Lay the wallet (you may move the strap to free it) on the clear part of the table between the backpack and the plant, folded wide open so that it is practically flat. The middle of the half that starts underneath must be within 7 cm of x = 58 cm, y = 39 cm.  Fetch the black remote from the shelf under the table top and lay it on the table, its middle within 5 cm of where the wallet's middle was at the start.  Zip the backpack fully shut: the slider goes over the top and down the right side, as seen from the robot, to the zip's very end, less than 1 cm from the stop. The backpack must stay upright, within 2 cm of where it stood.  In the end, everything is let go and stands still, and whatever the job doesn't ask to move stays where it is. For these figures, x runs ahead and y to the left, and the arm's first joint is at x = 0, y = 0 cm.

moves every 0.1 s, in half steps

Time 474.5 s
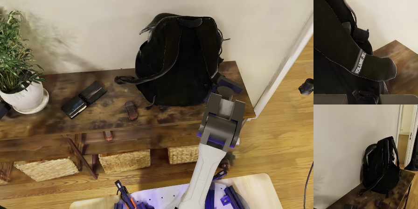C557 R559714408514532594590534475008

R481564483484504464492
R487574488484504464492
R495572490486504471500
R497594489482504478500
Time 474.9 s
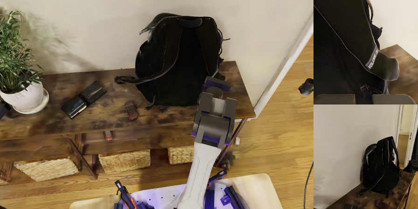C557 R555715409517531594595519477000

R499610489478504486500
R502610491478504486500
R501588496482504490500
R500572500487504491500
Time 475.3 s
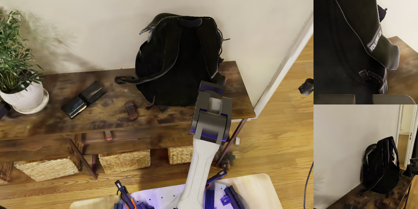C557 R554723409518535592597512477000

R501566501488504492500
R501570501487504494500
R501576499486504495500
R500576494486502495500
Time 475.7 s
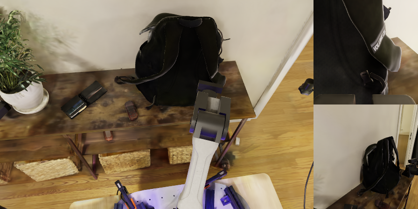C557 R554725411519535592597508477000

R500576494486502495500
R498578493486502495500
R498574493486504495500
R498568490486504498500
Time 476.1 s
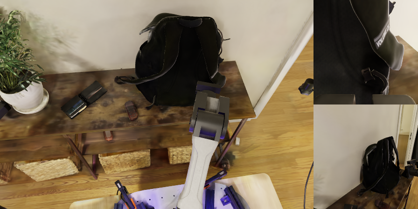C557 R554728411518536591597506478000

R499562489487504499500
R501558487487506499500
R501560487487506499500
R501560487489506501500
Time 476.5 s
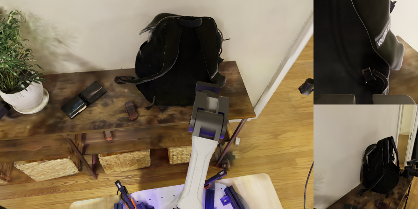C557 R554728412519536591597505478000

R499556486489504501500
R499544486490502502500
R500522492
R500504500
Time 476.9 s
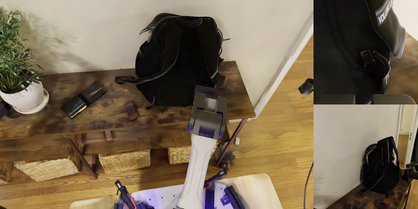C557 R554735410520540589597504476000

hold
hold
R499504499
R498504496
